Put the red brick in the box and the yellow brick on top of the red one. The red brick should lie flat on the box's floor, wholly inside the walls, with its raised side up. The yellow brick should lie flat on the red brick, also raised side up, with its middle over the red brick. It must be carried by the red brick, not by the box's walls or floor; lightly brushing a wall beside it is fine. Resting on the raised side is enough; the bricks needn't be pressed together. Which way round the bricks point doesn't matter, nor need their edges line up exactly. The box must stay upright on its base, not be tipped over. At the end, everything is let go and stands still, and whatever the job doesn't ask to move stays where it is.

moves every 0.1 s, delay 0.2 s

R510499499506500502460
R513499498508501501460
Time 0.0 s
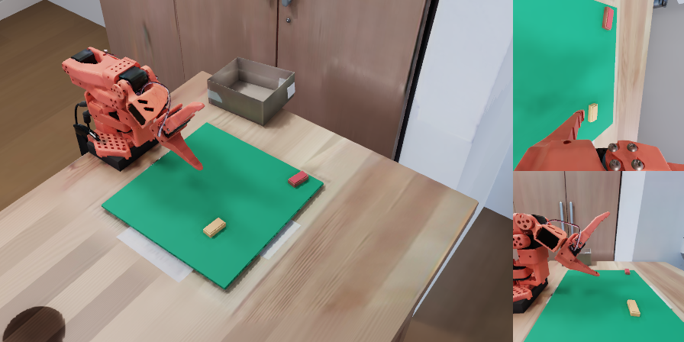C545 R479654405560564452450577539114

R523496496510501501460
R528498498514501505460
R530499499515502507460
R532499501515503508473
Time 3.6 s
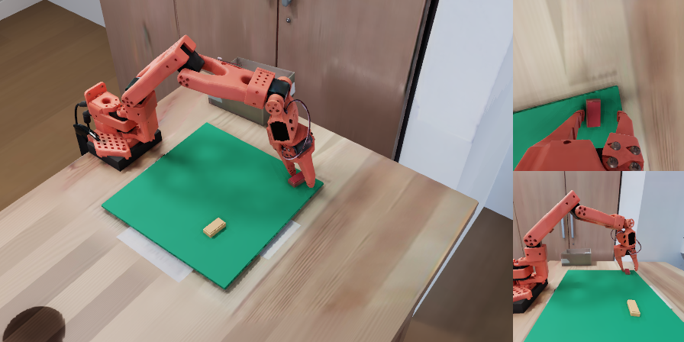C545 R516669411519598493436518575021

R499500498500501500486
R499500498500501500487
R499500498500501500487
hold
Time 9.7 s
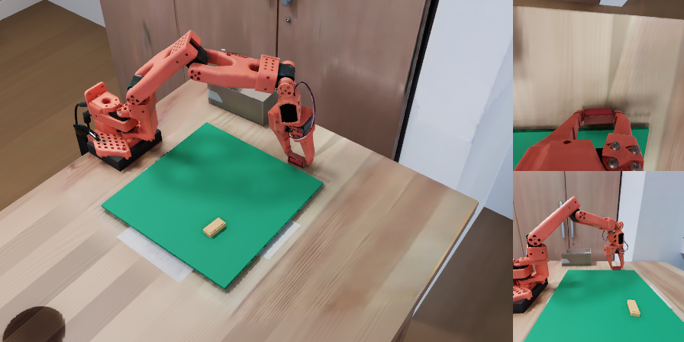C545 R516670425510599497418510556030

R498471498500507495490
R501474496500510489490
R501486495501513486490
R498493495502514486490
R498494495502514487490
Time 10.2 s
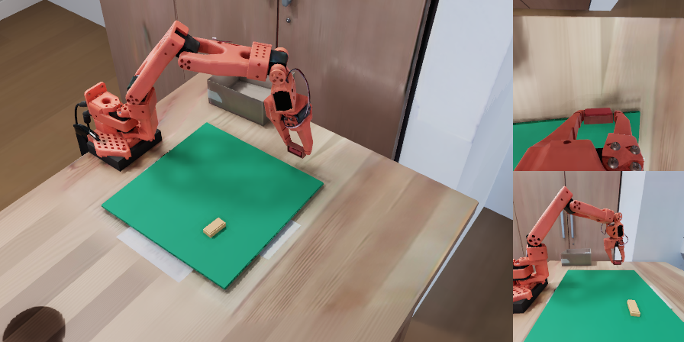C545 R515663424521598496427518566030

R497496495503514487490
R498496495503513486490
R497497495503513487490
R497497495504514487490
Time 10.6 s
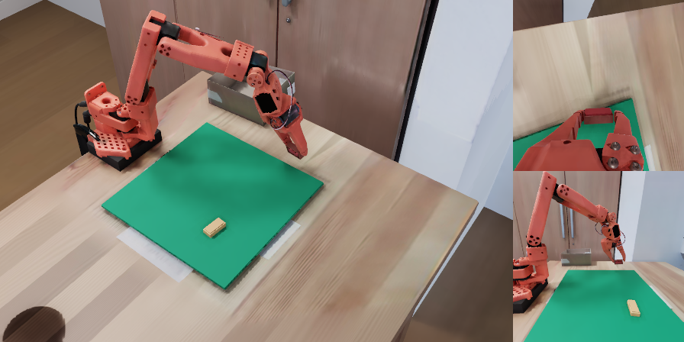C545 R514662422536593494444527578030

R497497495504513487490
R498497495504513486490
R498496495505513485490
R498497495505512486490
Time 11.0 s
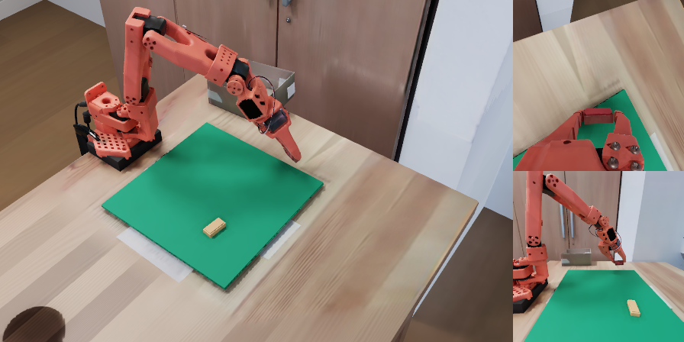C545 R513662420551585490466531589030

R497497496506512486490
R497496495506512485490
R498497495506511485490
R498497495507511485490
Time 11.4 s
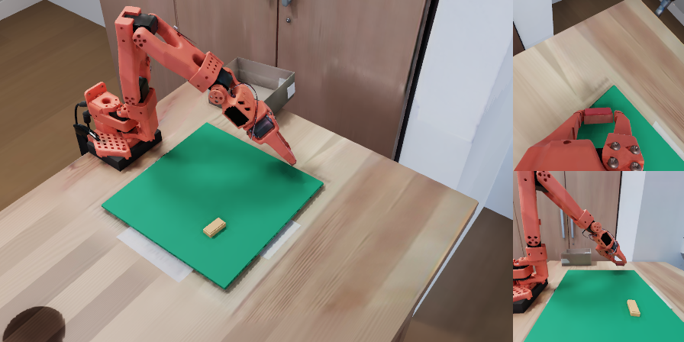C545 R512662418567573485491527596030

R496500495507510486490
R495503495507510487490
R496503496508509487490
R496503496508509486490
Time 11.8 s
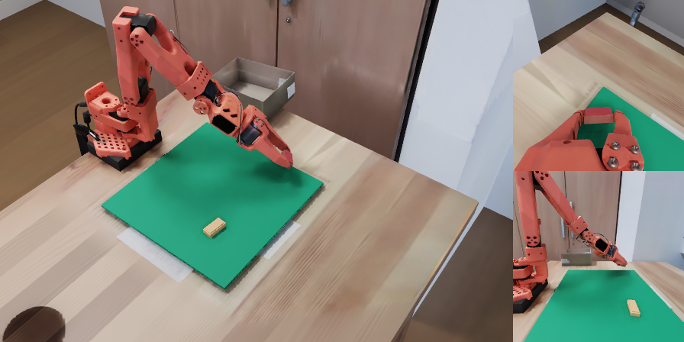C545 R511661416578560481509519598030

R497505497507507487490
R498507497505505491490
R498506497505505492490
R499503498503503494490
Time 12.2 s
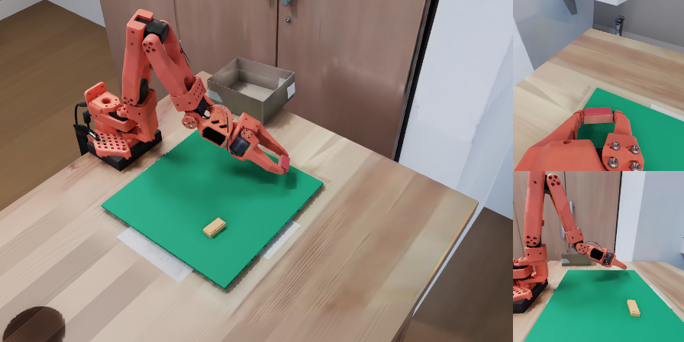C545 R509663414586546477523506597030

R501504499501501497490
R503505499501501497490
R504503498501501496490
R505499498500501496490
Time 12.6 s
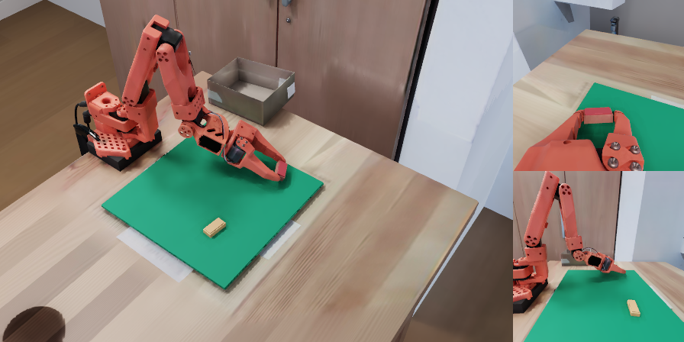C545 R508667414586545476526502597030

R504497499
R503497499
R503497499
R504497499
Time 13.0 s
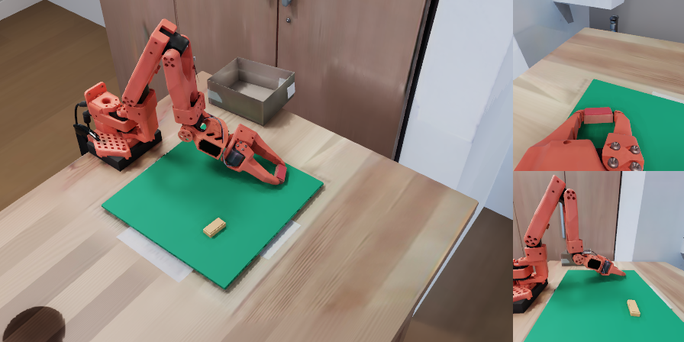C545 R508667414587543476526501596030

R503497499
R502498499
R502499499
R502499500
hold
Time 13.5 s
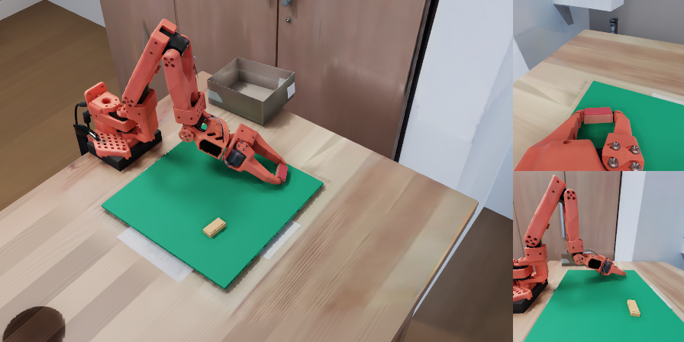C545 R509667414588541476527501596030

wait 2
R500500500500500500518
R500500500500500500518
R500500500500500500516
R500499500500500500505
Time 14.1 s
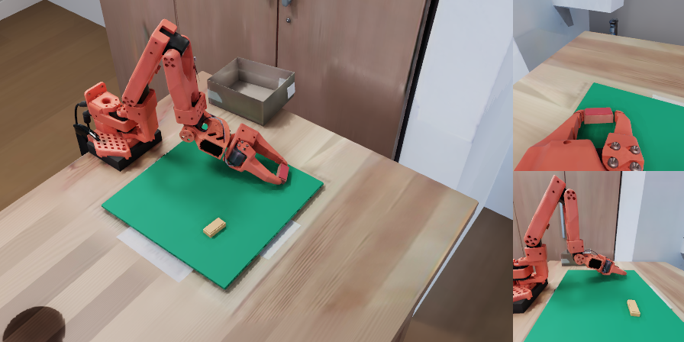C545 R509667414588541476527501596037

hold
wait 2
R497495505501498503500
R495490511502496507500
R487489512503497512500
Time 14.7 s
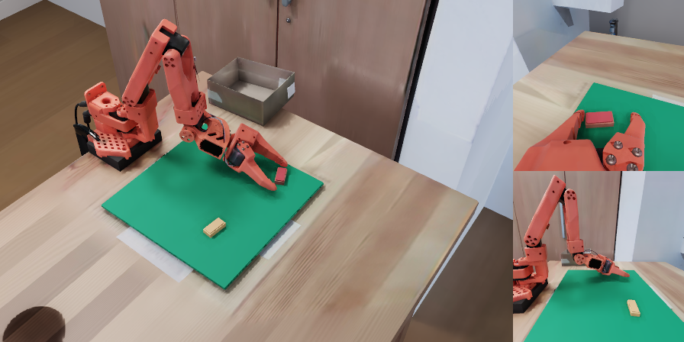C545 R509665414588541475527501596047

R482490510504498515500
R481490509504498516500
R481489509504498517500
R488494506502498510500
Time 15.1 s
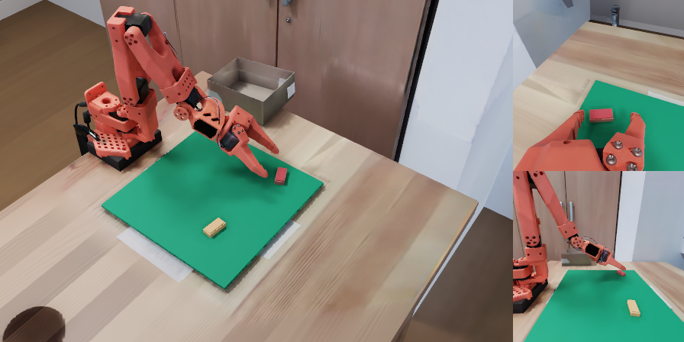C545 R503660416579558479526500597047

R498498504
R500501503
R500501503
R500500503
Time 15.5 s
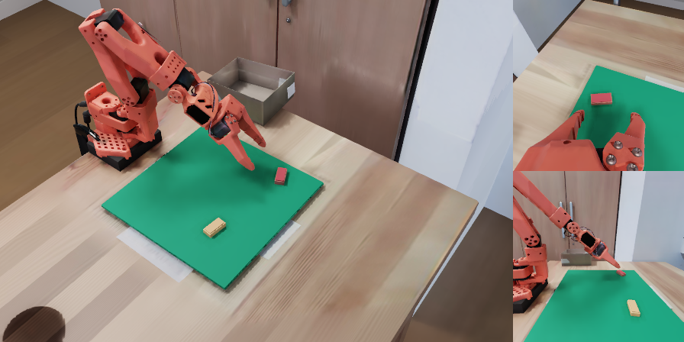C545 R500659417572566481526500597047

R500501503
hold
hold
hold
hold
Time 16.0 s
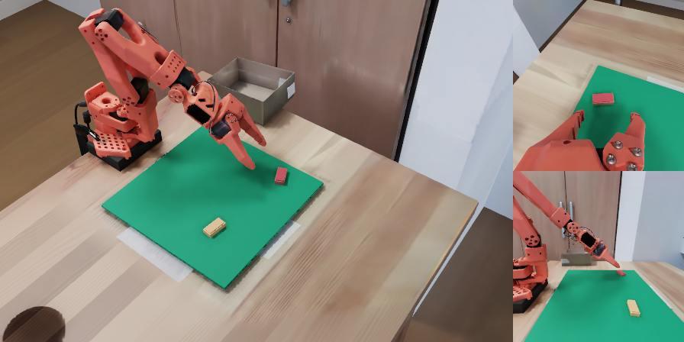C545 R500659418572566482525500597047

R501500497494495505485
R502501494490491510485
R504500495490490511490
R504499496490489511500
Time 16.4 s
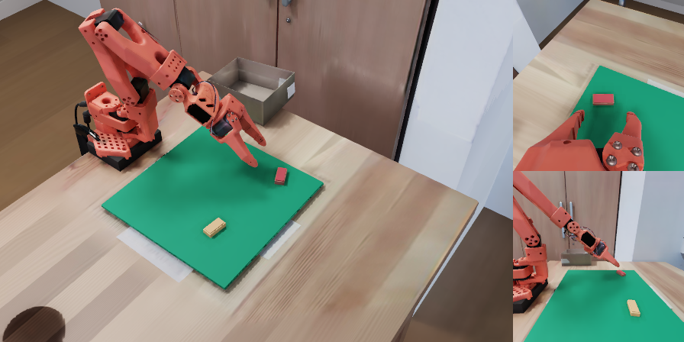C545 R500659418571568482519506598039

R504499496491488511500
R503499496491488511500
R503499496492488511500
R503500495492488511500
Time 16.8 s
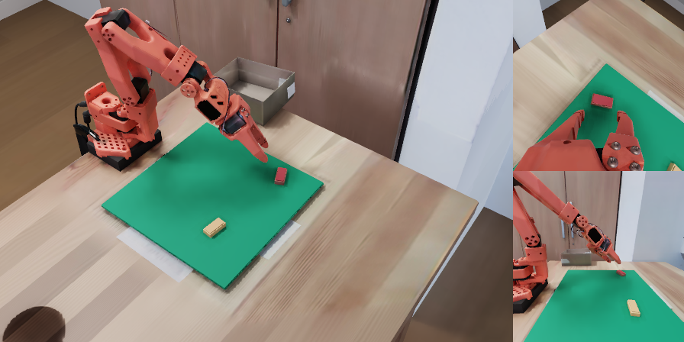C545 R502659417561577484495524597033

R504499495492488511500
R503499496493488511500
R503499495493487511500
R503499495494487511500
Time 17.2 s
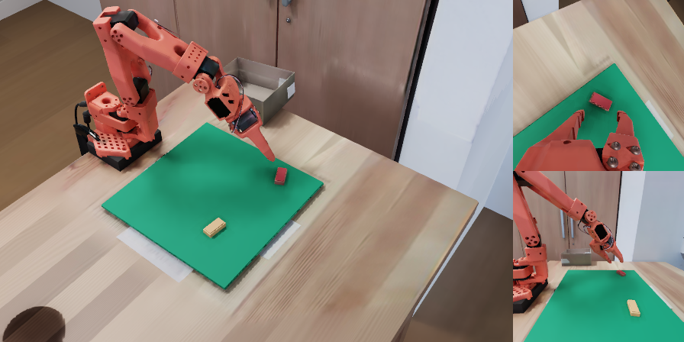C545 R503659417552584486474531591033

R504498495494487510500
R504499495495486510500
R503499495495486510500
R503499495496486509500
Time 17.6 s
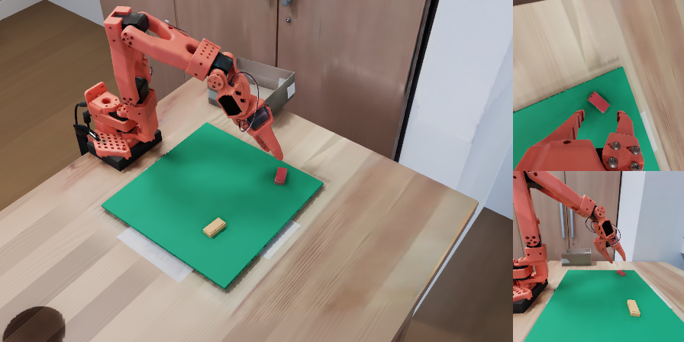C545 R505659416540591489446533578033

R503499495496486510500
R503500495497485510500
R503499495497485509500
R503499495498485509500
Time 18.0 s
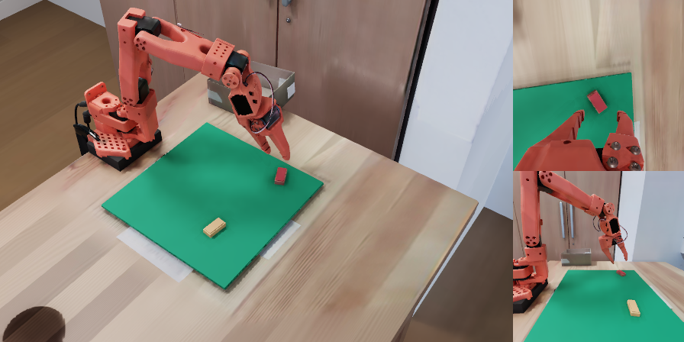C545 R506659415530595491428529563033

R503500495499485510500
R503499495499485509500
R503499495499485509500
R503500495500485509500
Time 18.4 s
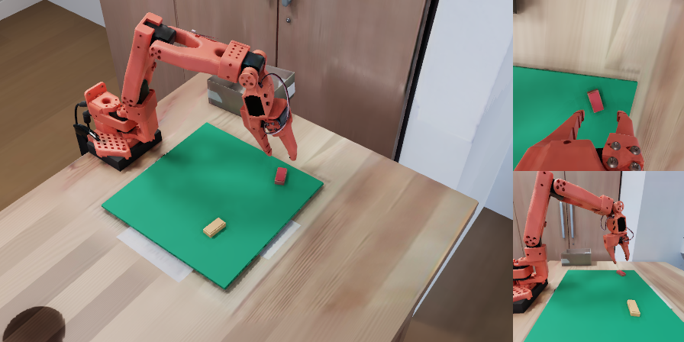C545 R508659415516599494410517539033

R503504495500486508500
R502507495501488507500
R501507496501494504500
R501506496
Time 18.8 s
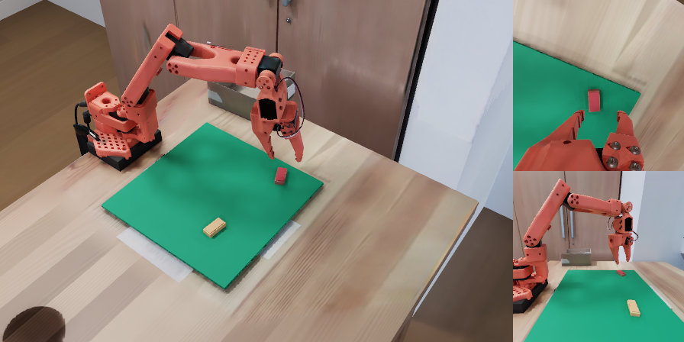C545 R509660414506600497402506520033

R499507497
R498508497
R498508497
R498506497
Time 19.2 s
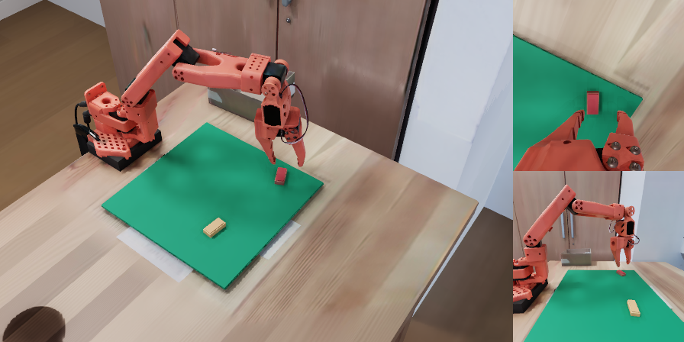C545 R509663414504600497402505517033

R497505497
R497503497
R497503498
R498502497
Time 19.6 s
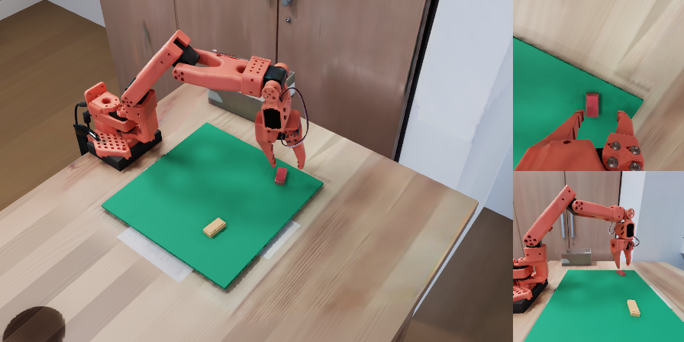C545 R509664414504600497401505516033

R498501497
R498501498
hold
hold
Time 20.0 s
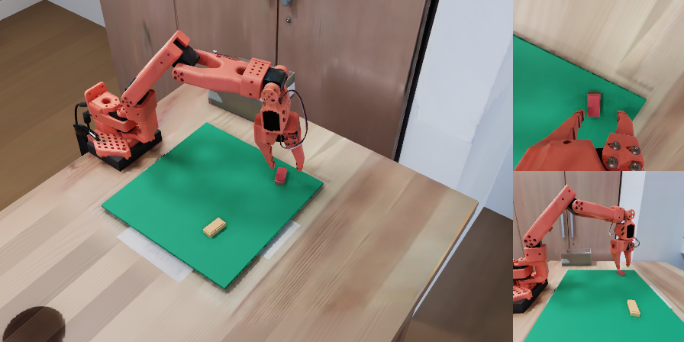C545 R509664413503600497402504517033

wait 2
R500504502
R501507503
R501507504
R501507504500501500500
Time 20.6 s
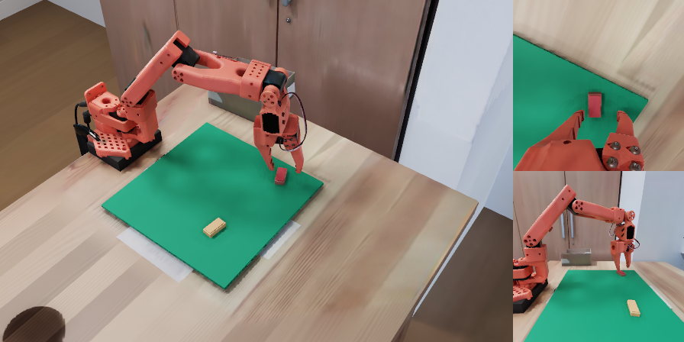C545 R509665413503600497402504517033

R500506503
R500506502
R500507503
R499507503
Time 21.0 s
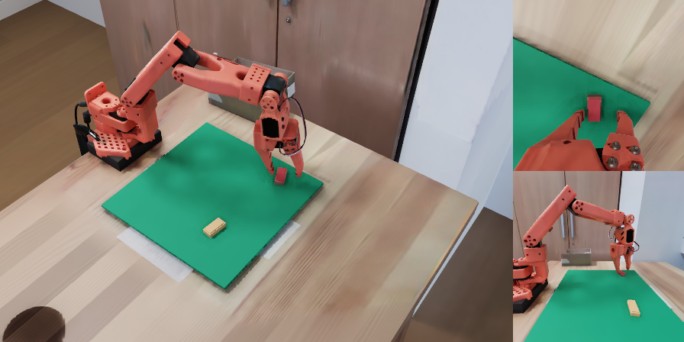C545 R509668413504600497402505518033

R500504502500500500467
R501502502500500500467
R500501502500500500480
R500501502500500500487
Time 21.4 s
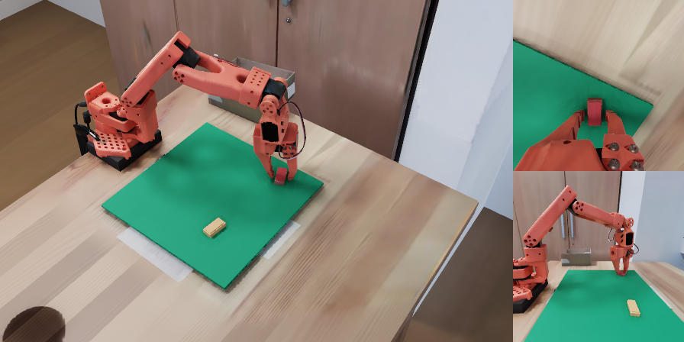C545 R509669413504600497402505518014

R500501503500500501487
R500501502500500501487
R500500502
R500501502
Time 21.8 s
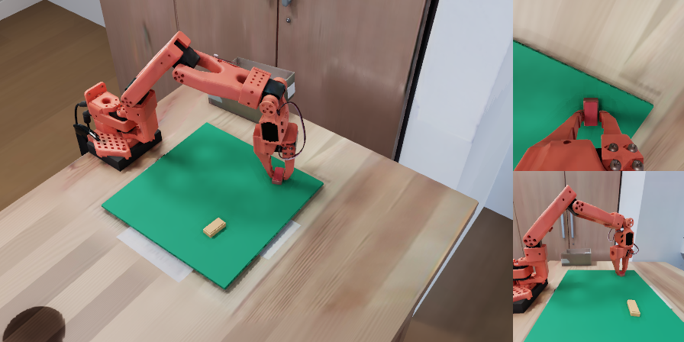C545 R509669413504600497402505518014

hold
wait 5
R502480502499501497490
R503459503499502495490
R505455512499508493490
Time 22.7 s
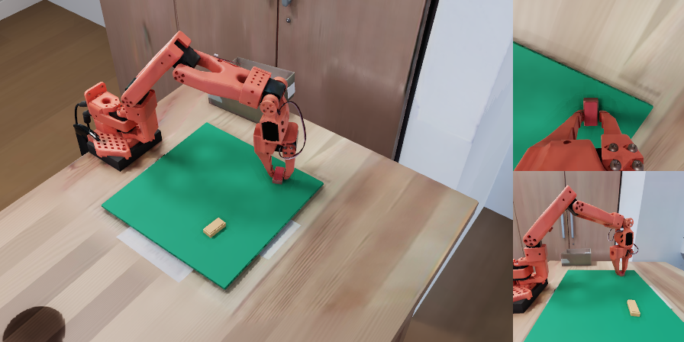C545 R508669414503600497402504519014

R506463520500515492490
R502478526502516496490
R501488526502517498490
R501493526502516498490
